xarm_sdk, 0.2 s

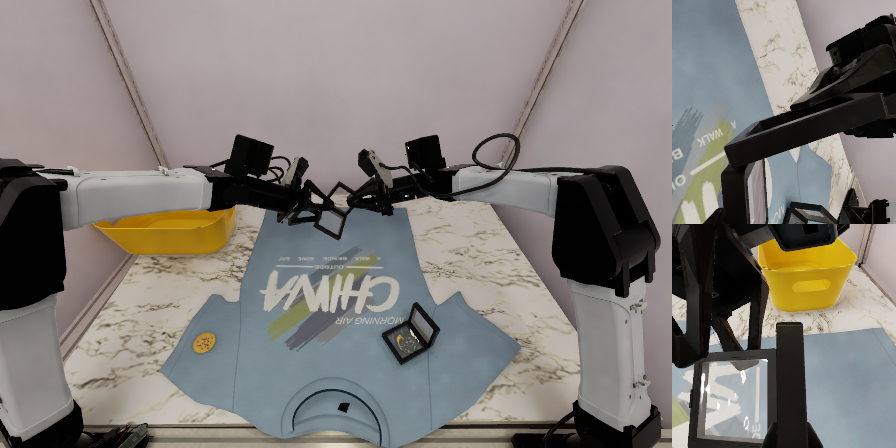R 443 -45 194, 7 95 -31, 100 -8 -2, 10. L 406 25 194, 24 -86 -44, -35 -50 79, 55. Camera -85 -1 561, 77 -1 -64, 0 -100 1
right.set_servo_cartesian([443.4, -45.0, 194.1, -175.6, -72.2, 81.3])
right.set_gripper_position(89)
left.set_servo_cartesian([405.7, 25.4, 193.9, 119.3, -24.7, 2.2])
left.set_gripper_position(498)

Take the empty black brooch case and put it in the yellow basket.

right.set_servo_cartesian([443.4, -45.0, 194.1, -175.8, -72.1, 81.6])
right.set_gripper_position(49)
left.set_servo_cartesian([404.7, 30.9, 174.5, 121.4, -22.4, 1.9])
left.set_gripper_position(425)
